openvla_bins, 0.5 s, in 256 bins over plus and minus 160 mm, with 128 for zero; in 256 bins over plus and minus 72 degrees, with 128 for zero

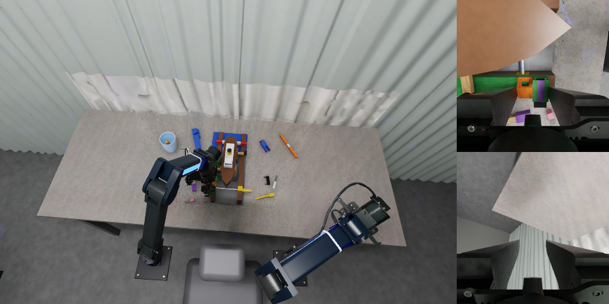R 451 231 850, 52 12 85, -51 -75 42, 37. L -75 158 1141, 11 56 82, -9 83 -55, 45. Camera 1173, 0 -47 -88

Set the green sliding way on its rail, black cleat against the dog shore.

128 128 128 128 128 128 116 128 132 134 128 128 128 0
